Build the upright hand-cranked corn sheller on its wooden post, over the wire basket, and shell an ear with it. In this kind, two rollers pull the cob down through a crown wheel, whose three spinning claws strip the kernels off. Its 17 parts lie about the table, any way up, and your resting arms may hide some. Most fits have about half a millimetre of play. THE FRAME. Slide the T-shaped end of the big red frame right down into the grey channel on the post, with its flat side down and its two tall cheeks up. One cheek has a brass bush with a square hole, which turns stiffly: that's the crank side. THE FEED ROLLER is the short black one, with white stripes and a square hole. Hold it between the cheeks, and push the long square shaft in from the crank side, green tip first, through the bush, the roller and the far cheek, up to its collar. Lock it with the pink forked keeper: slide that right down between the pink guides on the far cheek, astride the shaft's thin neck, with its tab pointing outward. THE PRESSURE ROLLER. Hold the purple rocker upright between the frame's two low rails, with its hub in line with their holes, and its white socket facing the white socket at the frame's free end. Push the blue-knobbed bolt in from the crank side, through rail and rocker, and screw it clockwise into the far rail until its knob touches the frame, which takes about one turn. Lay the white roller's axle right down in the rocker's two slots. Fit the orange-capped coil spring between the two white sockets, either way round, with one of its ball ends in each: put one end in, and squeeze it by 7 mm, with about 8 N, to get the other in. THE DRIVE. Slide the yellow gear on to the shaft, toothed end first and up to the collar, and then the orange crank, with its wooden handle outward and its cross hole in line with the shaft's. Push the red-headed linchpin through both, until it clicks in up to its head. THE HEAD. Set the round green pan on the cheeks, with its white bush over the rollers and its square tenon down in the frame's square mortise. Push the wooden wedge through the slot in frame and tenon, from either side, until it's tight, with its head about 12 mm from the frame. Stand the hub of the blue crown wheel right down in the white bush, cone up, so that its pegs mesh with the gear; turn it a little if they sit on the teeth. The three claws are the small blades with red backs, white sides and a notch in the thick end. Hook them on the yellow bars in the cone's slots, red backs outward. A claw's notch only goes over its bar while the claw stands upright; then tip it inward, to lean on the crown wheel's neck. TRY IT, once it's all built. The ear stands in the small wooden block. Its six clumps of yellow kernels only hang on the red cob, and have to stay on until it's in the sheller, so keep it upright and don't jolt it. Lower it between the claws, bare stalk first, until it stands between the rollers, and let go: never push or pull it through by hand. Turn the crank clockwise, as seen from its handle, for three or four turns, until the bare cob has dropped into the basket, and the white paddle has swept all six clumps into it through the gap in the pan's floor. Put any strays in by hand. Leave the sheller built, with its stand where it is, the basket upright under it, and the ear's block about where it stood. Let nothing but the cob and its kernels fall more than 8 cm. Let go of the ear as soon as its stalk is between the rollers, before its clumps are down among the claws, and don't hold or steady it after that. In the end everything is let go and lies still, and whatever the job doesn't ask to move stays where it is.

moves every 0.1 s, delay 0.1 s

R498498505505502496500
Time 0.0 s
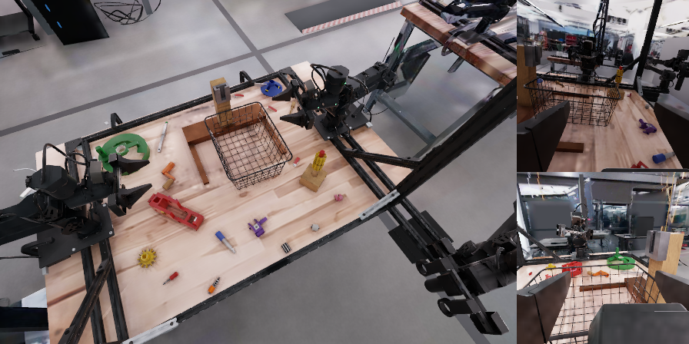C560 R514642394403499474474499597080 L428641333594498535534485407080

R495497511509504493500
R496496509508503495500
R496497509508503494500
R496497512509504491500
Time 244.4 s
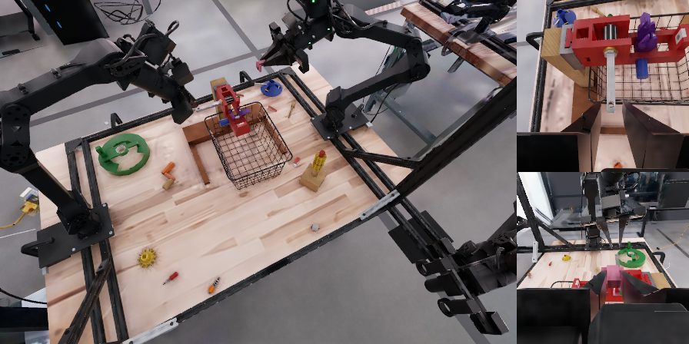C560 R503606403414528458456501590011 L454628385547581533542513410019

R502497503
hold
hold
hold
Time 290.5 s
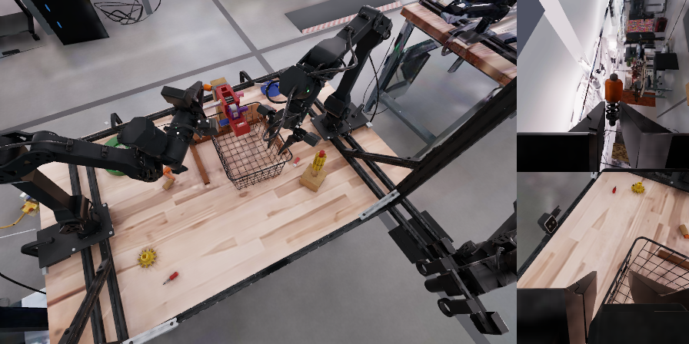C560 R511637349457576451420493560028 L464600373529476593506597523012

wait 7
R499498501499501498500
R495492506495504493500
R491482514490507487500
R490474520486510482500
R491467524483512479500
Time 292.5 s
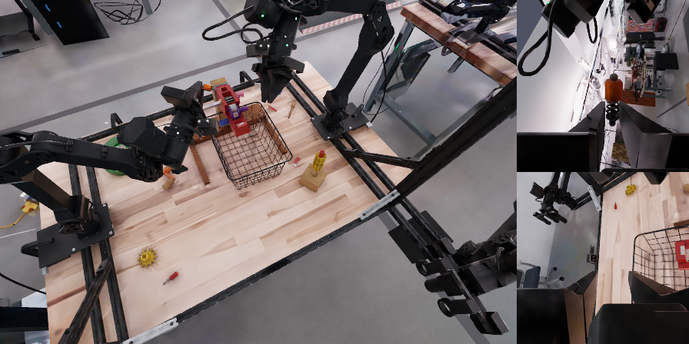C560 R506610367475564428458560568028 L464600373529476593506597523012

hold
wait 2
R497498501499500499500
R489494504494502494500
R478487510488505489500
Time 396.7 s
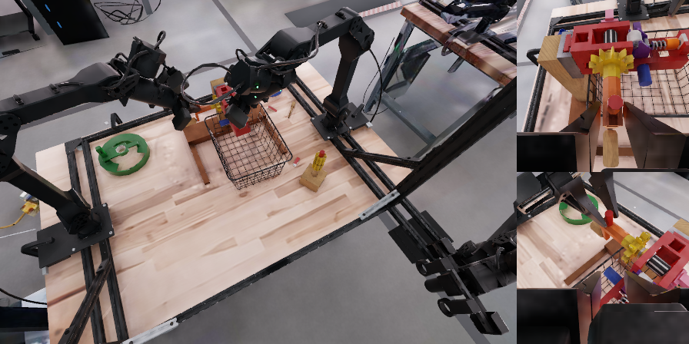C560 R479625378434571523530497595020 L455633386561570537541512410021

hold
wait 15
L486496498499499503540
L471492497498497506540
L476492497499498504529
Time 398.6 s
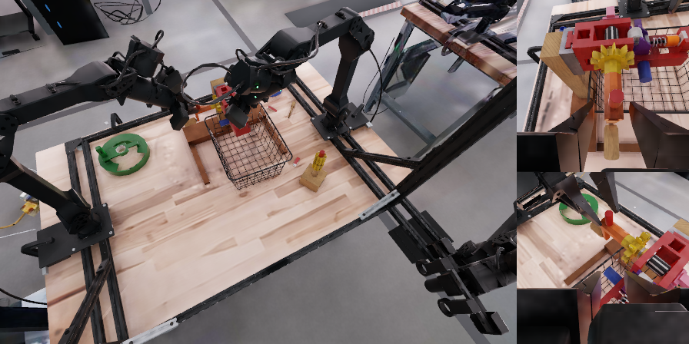C560 R479625378434571523530497595020 L451632385559572537542512410042

L479504503499497506510
L475514509498496510500
L472516511497496511500
L471517510496496511500
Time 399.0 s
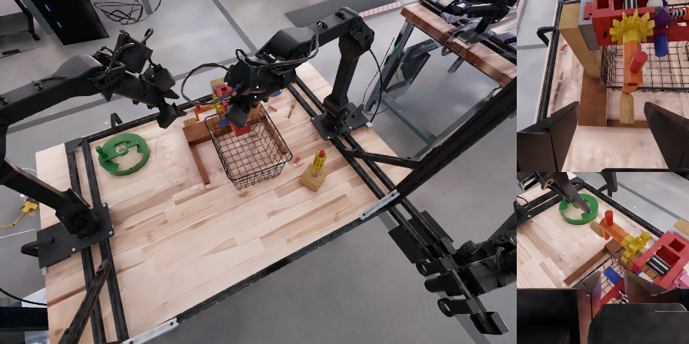C560 R479625378434571523530497595020 L441634387549578538545514412061

L469517509496496511500
L468517509496495511500
L468517507496496511500
L467517505495496511500
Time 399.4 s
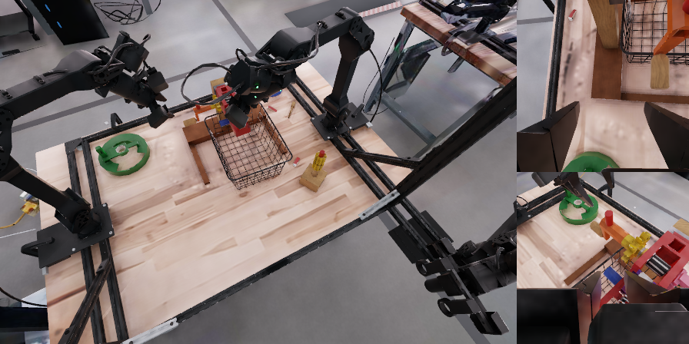C560 R479625378434571523530497595020 L430639390537586536547516413061

L466518504494496511500
L478511502496498507500
L478512500496498507500
L473514499495498509500
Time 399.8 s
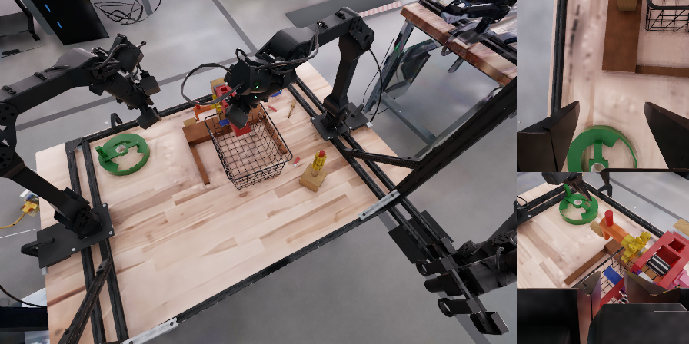C560 R479625378434571523530497595020 L417646392522592531549517415061

L466518499493497511500
L478511499495498507500
L478511497495498507500
L473514496493498508500
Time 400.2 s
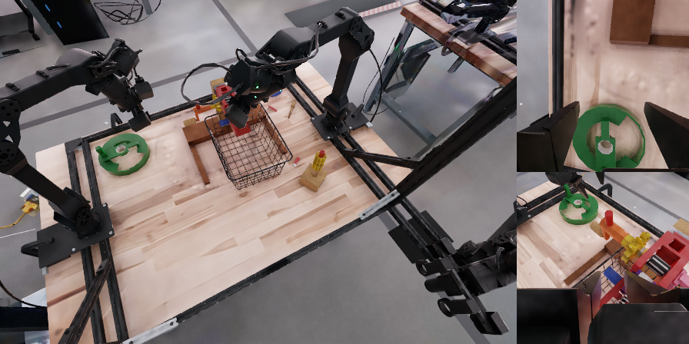C560 R479625378434571523530497595020 L407651391510596525550516415061

L466518495491497510500
L478511496495498507500
L479511494495499506500
L473514492493499507500
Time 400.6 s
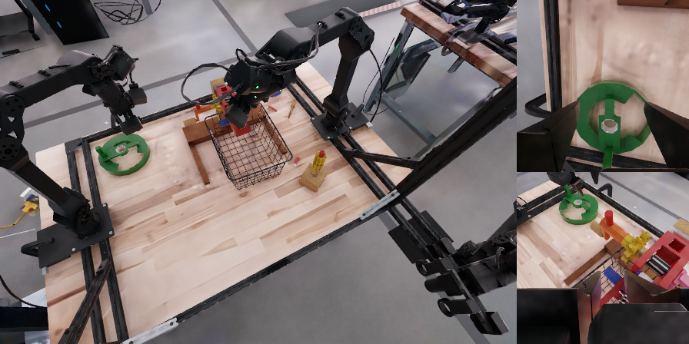C560 R479625378434571523530497595020 L397655389499599517551515415061

L466518490490498509500
L479511493494499506500
L480510491493499505500
L475511487491499506500
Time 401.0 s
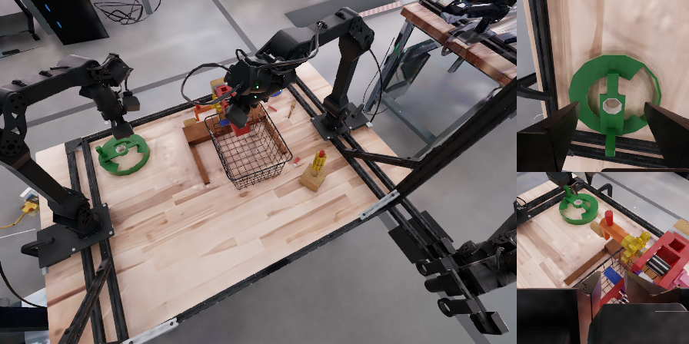C560 R479625378434571523530497595020 L386661386490599506551510415061

L472512486490499507500
L480510490493499505500
L486509492495500503500
L488509492496500503500
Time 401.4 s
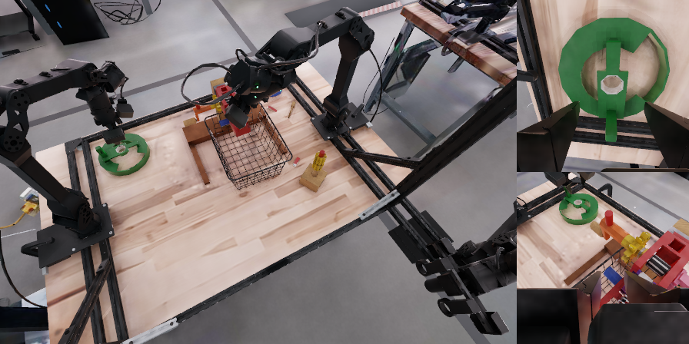C560 R479625378434571523530497595020 L377665381483598494552504415061

L489508493496500502500
L491507495497500502500
L493506495
L495505496498500501500
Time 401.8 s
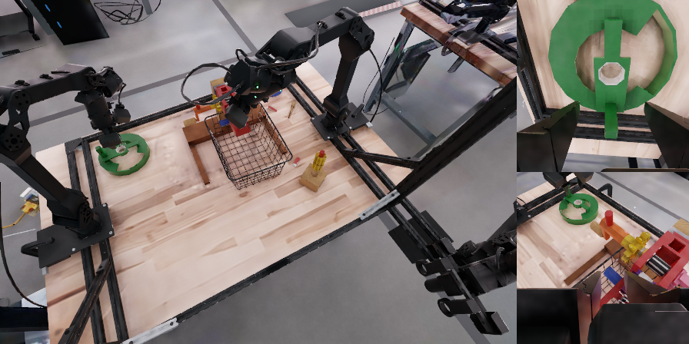C560 R479625378434571523530497595020 L373668378480597490552502414061

L496503498
L496502498498499501500
L497503498
L496503498
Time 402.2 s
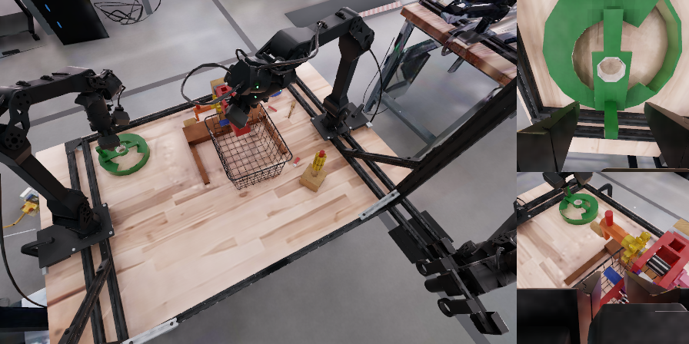C560 R479625378434571523530497595020 L372669378479597488552501415061

L496503498499500501500
L497501499
hold
hold
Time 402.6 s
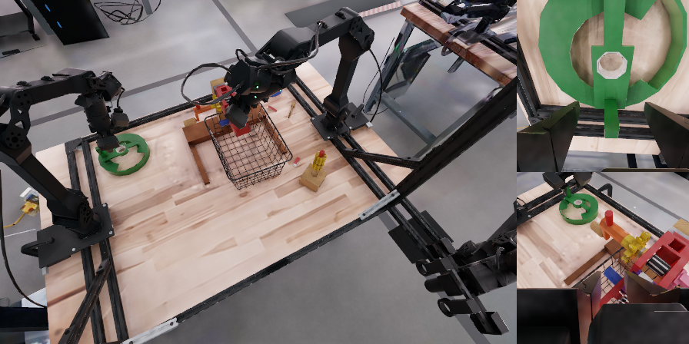C560 R479625378434571523530497595020 L370670377478597486552500415061

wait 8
L499508499
L495525498
L492539496
L492534495
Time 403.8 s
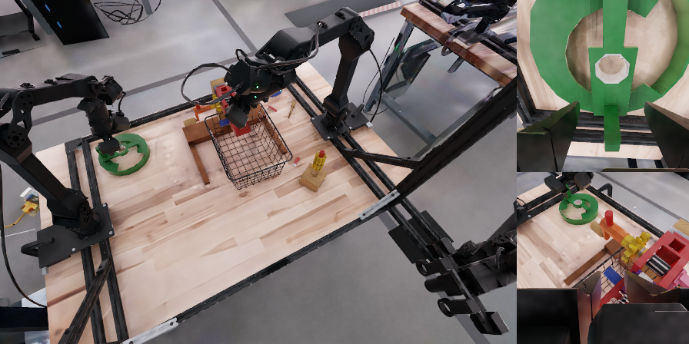C560 R479625378434571523530497595020 L370674376478597486552500415061

L496516496
L499503499
hold
hold
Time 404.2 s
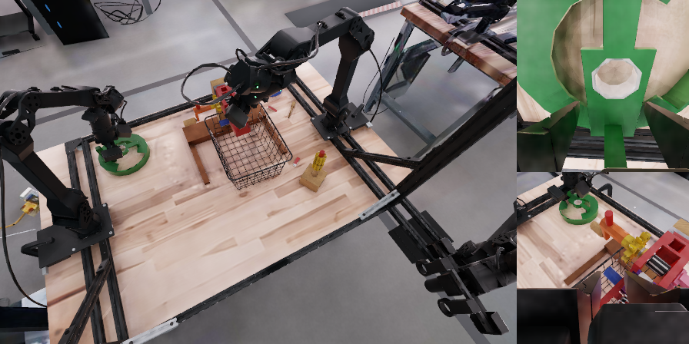C560 R479625378434571523530497595020 L368683375478597487552500415061

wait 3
L500500500500500500460
L500500500500500500460
L500500500500500500460
L500500500500500500460
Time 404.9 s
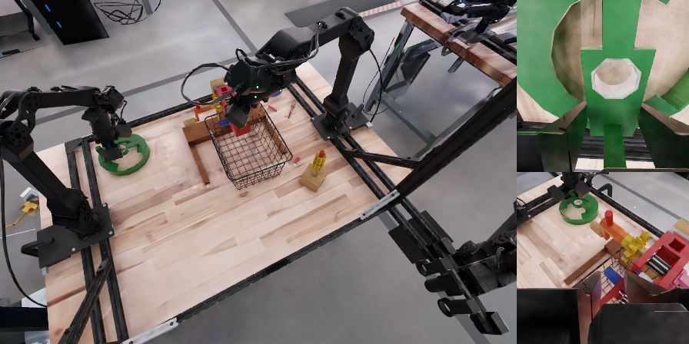C560 R479625378434571523530497595020 L368683375478597487552500415044

L500500500500500500460
L500500500500500500460
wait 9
R502502495498498499500
R509507486494494498500
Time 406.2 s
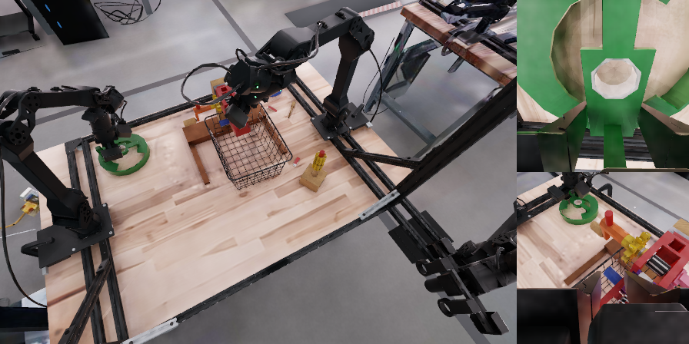C560 R479625378434571522530498596020 L368683375478597487552500415044

R519513473487488496500
R530518462482483494500
R539519455479479493500
R546518453478477492500
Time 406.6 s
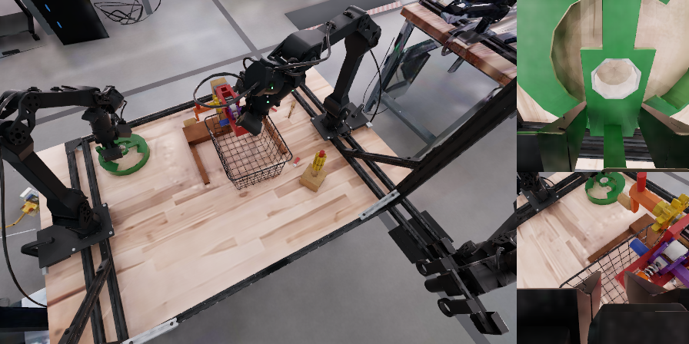C560 R488630366437578497513515598020 L368683375478597487552500415044

R548515457479477493500
R546512464482479493500
R539510474486483494500
R526505485491489496500
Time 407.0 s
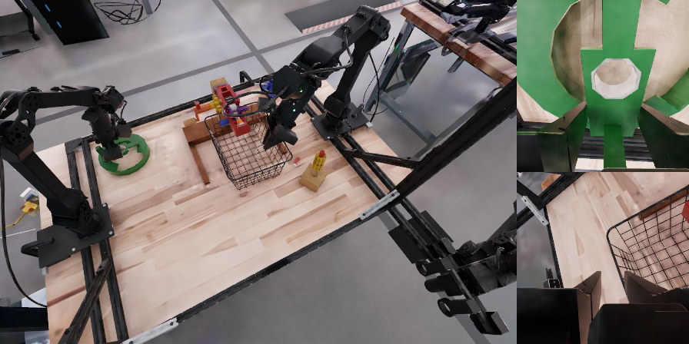C560 R507636351452577459489541590020 L368683375478597487552500415044

R510502494496495499500
R502500499
hold
hold
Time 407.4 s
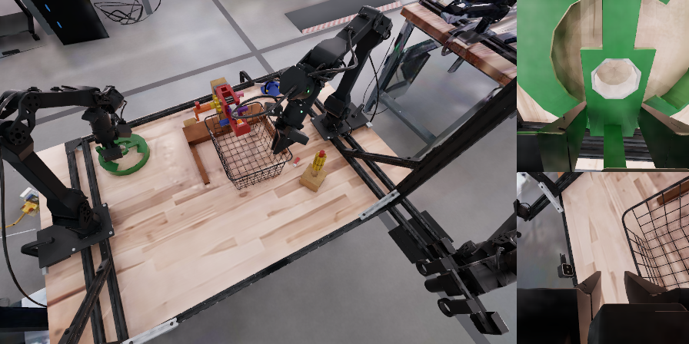C560 R511637348456576451484547587020 L368683375478597487552500415044

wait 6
L500486500
L500472500
L509461508506502500490
L517459514512503500490
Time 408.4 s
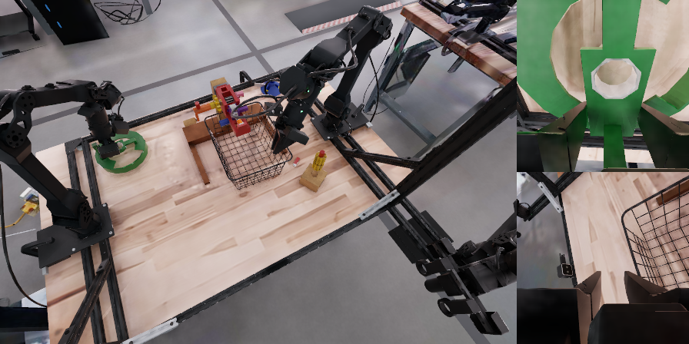C560 R511637349456576451484547587020 L368676375478597487552500414044

L526461519517505499490
L529464519519504498490
L532465516520505497490
L533463514519505495490
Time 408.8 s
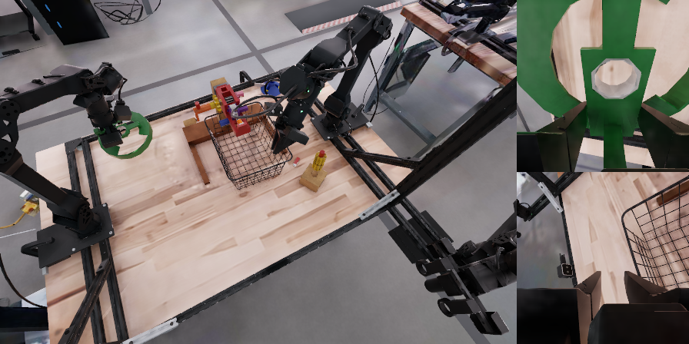C560 R511637349456575451484547587020 L376663381478597506547516413044

L533462510519505494490
L533460508519505493490
L533460503518504492490
L533458500518504491490
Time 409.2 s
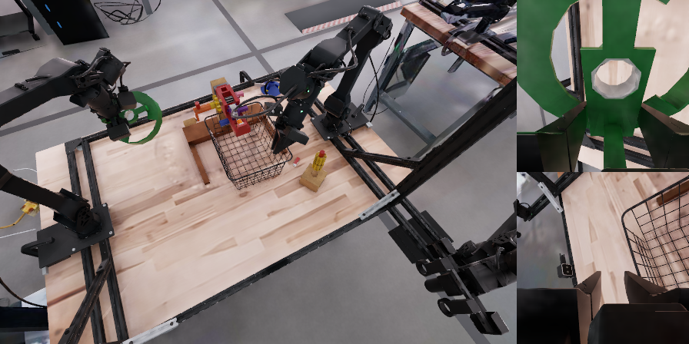C560 R511637349456575451484547587020 L389649385486594532543535417044

L532458497517504490490
L532458496516505488490
L532461496515505487490
L534465497515505487490
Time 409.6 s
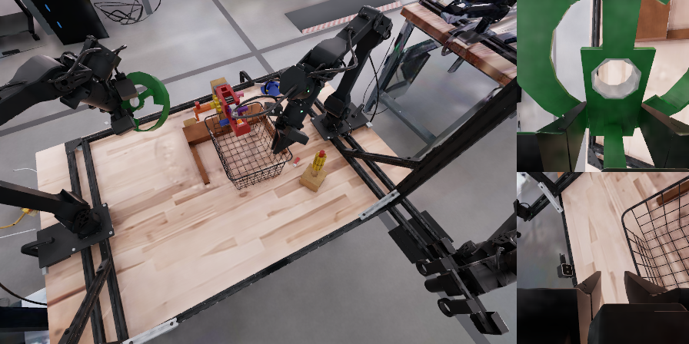C560 R511637349456575451484547587020 L404631384503583555544548424044

L537469499514505486490
L538472501513505485490
L537477501512504485490
L536482501510504486490
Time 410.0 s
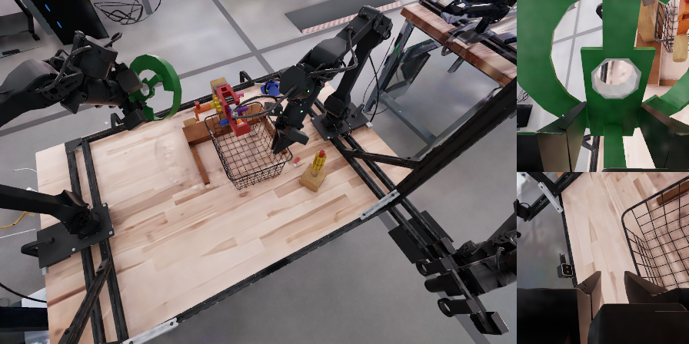C560 R511637349456575451484547587020 L418620384522569569548553431044

L528488502507503490490
L528487500507504490490
L531484499508504488490
L528487498506504489490
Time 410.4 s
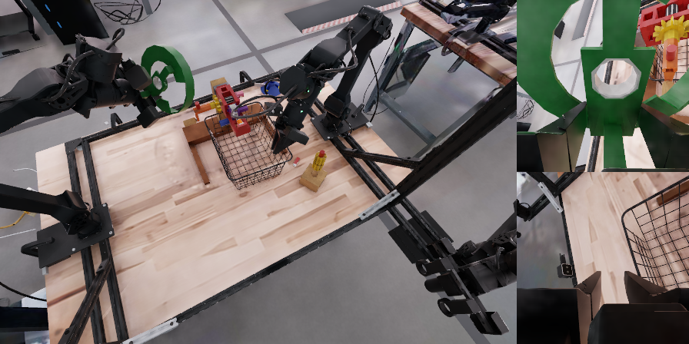C560 R511637349456575451484547587020 L431615385535557574553553434044

L526486496505504488490
L529484493506504487490
L526486493505504489490
L525484491505504488490
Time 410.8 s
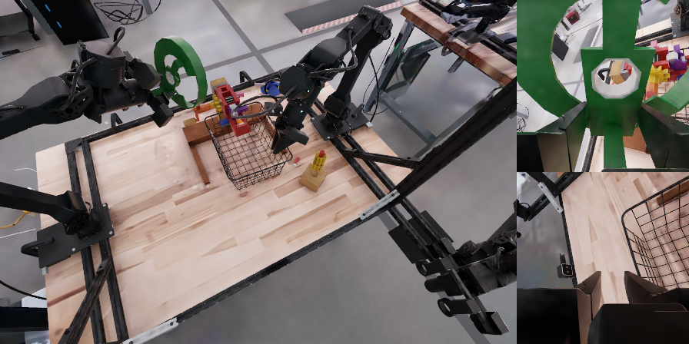C560 R511637349456575451484547587020 L442610383548544576558549435044

L527483490505505486490
L523485490504505488490
L523483488504505488490
L527479483505505485490
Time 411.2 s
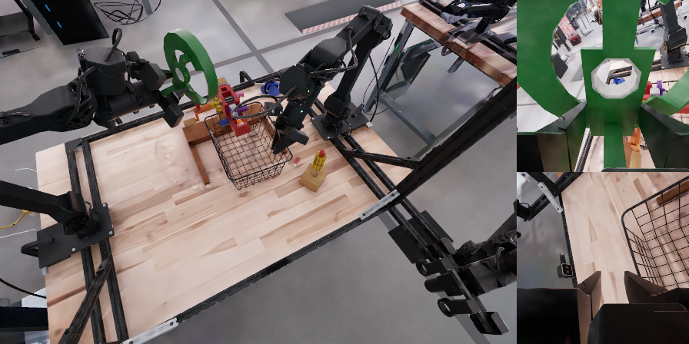C560 R511637349456575451484547587020 L452604380558531575561544434044

L530476477505507481490
L527475476504507481490
L515485486502505489490
L505494495500502496490
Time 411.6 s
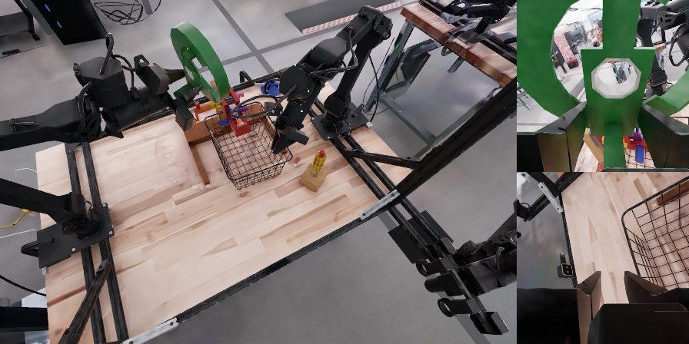C560 R511637348456575451484547587020 L463596372569512571564533431044

hold
hold
L500497499
L500497500
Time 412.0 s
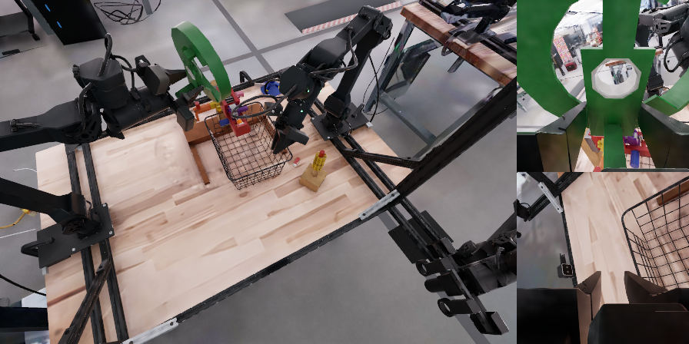C560 R511637348456575451484547587020 L463596371570512570564532431044

L500498500
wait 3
R498498501499502500500
R492492504496508502500
R484485509490516505500
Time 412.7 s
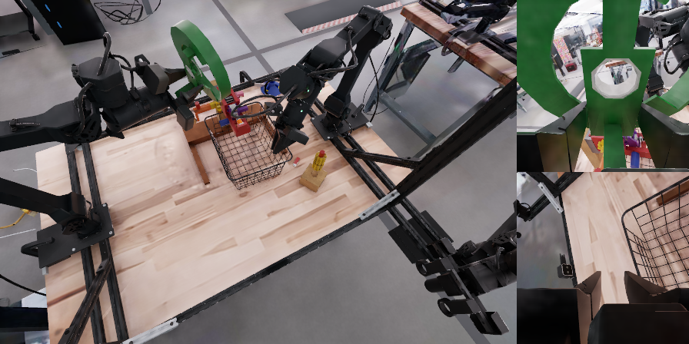C560 R511636349455575451485548587020 L463595371570511570565532431044

R478477514484523507500
R475471521479528508500
R474465527475531509500
R476461532470532510500
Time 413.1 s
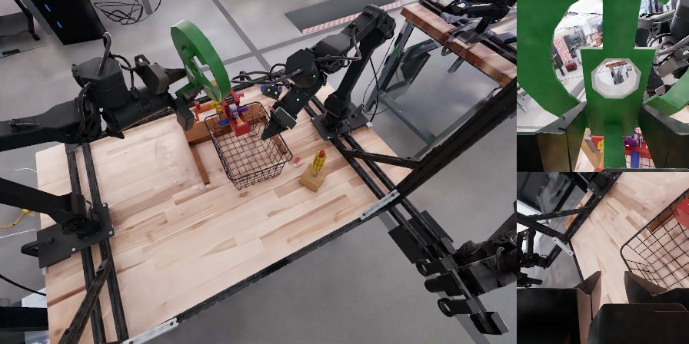C560 R502627355433558455506566575020 L463595371570511570565532431044

R480459536468531510500
R485461538467529510500
R491465537468525510500
R495472534472521509500
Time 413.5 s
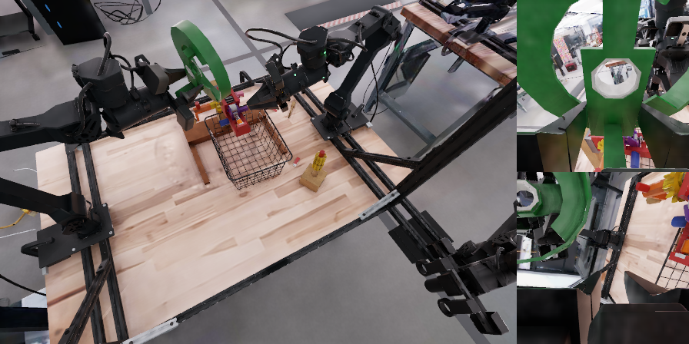C560 R494611368409530470519592534020 L463595371570511570565532431044

R498479527478515507500
R500488517486509504500
R500496507494504502500
hold
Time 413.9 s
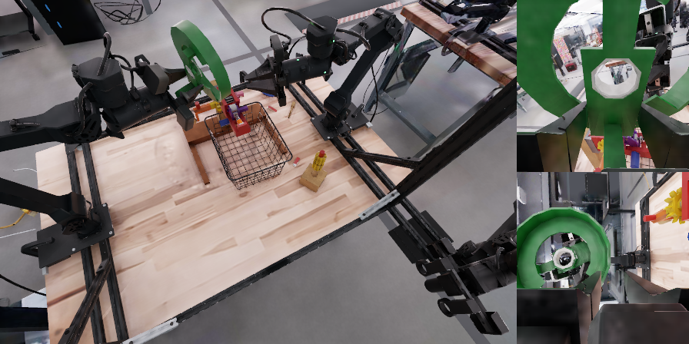C560 R493603377403515482515599505020 L463595371570511570565532431044

hold
hold
hold
R487501497
R461504492
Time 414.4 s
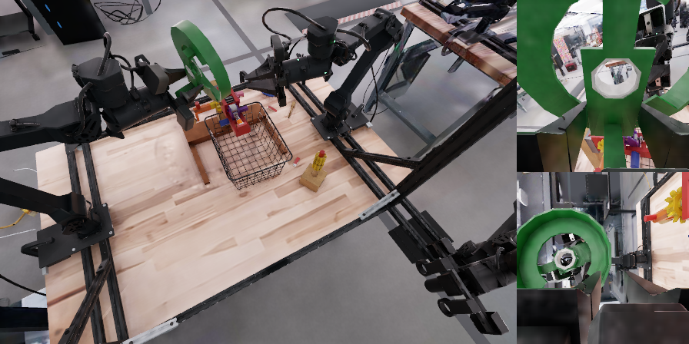C560 R492603377403515483514599504020 L463595371570511570565532431044

R453504493
R473504495
R494500499
hold
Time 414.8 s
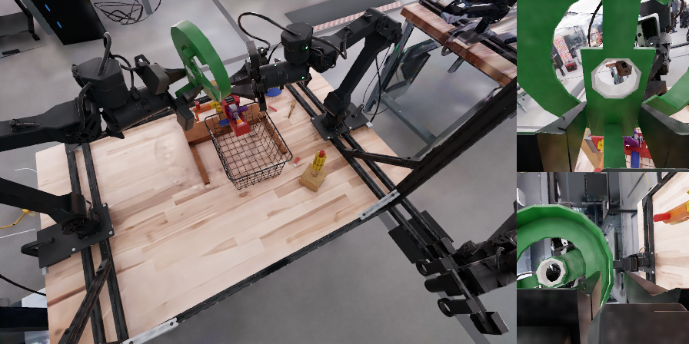C560 R479605375403515482515599504020 L463595371570511570565532431044

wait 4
R496500499
R493501499
R492500499
R493501499
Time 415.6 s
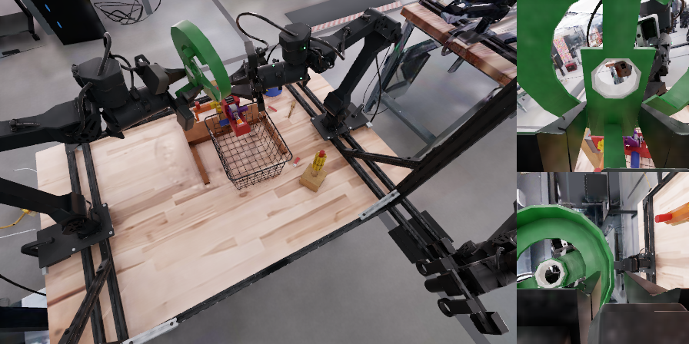C560 R478605375403515483515599504020 L463595371570511570565532431044

R494500499
R495501499
R495501499
R495500499
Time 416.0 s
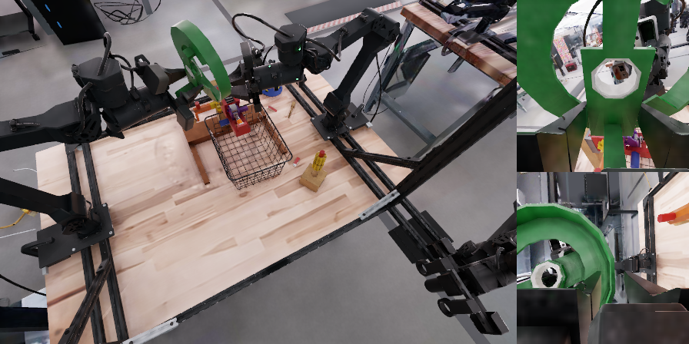C560 R476605374403515483515599504020 L463595371570511570565532431044

R495500499
R495501499
R495501499
R496500500
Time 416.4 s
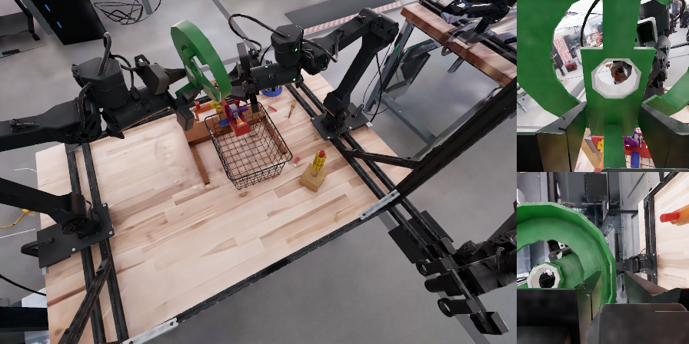C560 R474606374403515483515599504020 L463595371570511570565532431044

R496501499
R495501500
R495501499
R495500499
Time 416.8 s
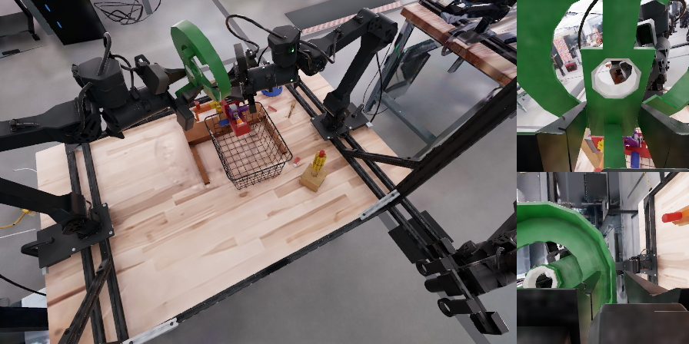C560 R472606374403515483515599504020 L463595371570511570565532431044

R496500498
R497500499
hold
hold
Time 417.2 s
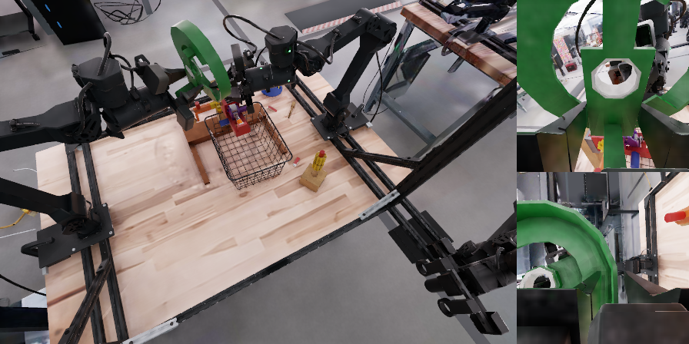C560 R471606374403515483515599504020 L463595371570511570565532431044

hold
hold
R500500500501500501480
R500500500500500501480
R500500500500500500491
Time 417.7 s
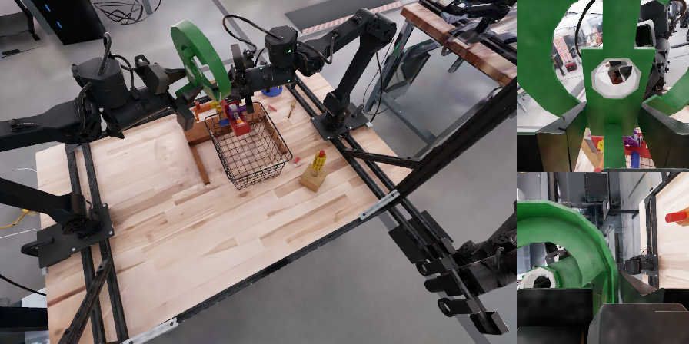C560 R471606374403515483514599504007 L463595371570511570565532431044

hold
hold
hold
hold
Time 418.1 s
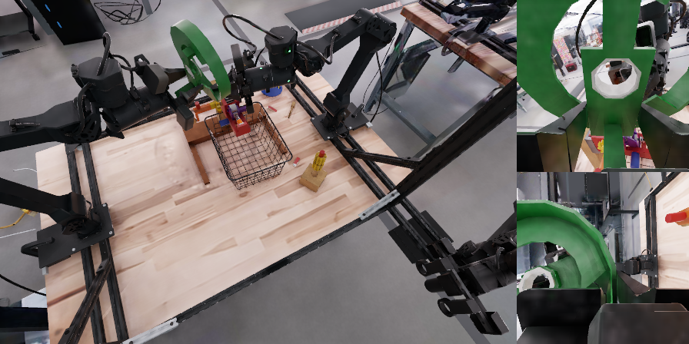C560 R471606374403515483515599504004 L463595371570511571565532431044

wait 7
L500500500501500500514
L500500500500500500514
L500500499500500500513
R501498500
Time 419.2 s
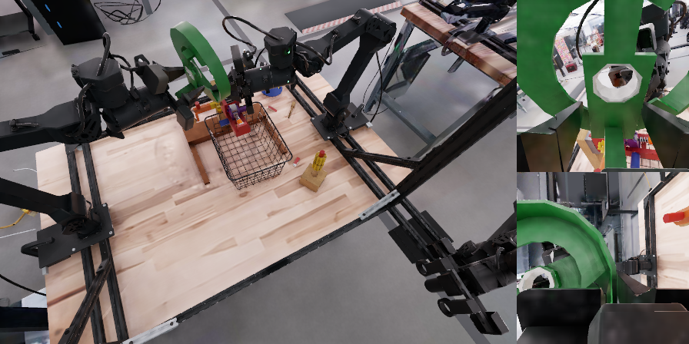C560 R470607373403516483515599505004 L463595371570511571565532431055

R501498499
R500498500
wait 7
L489498490
L480497478
L482498482
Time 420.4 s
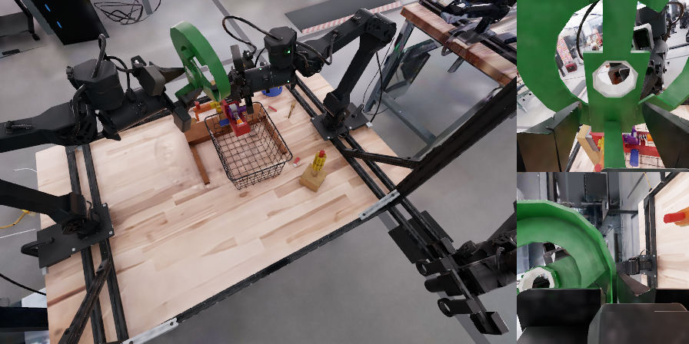C560 R470607374403516483515599505004 L461595369570511570565532431057

L482498483
L481498482
L481498481
L489500490
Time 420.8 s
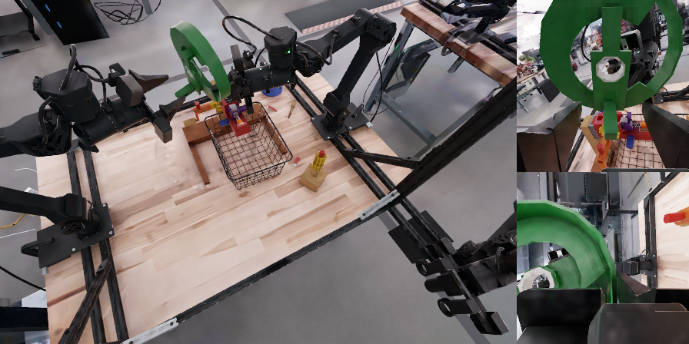C560 R470607374403516483515599505004 L453593361570510570565532431057

L492500492
L491499492
L490499491
L492499493
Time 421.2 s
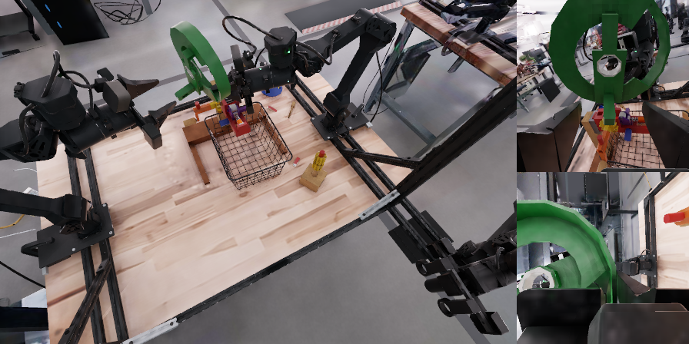C560 R470607374403516483515599505004 L449593357570510570565532431057

L494500494
L495500495
L496499496
L497499497
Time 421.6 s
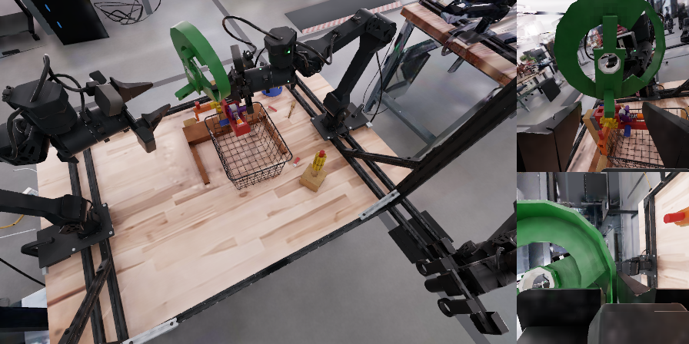C560 R470607374403516483515599505004 L447593355570510571565533431057

L497500497
L496500497
L497500498
L498500499
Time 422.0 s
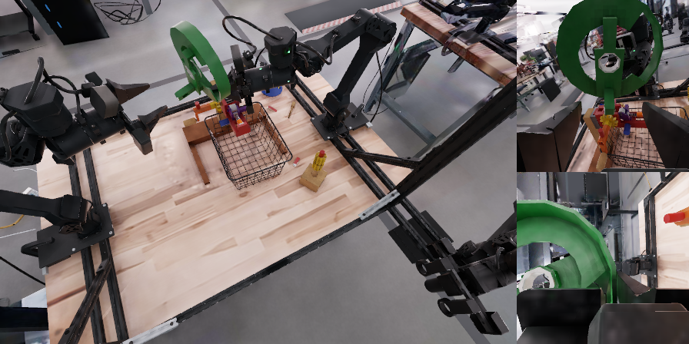C560 R470607374403516483515599505004 L446592353570510571565533431057

hold
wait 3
L504493497499503497500
L514473488499510490500
L522448476500519481500
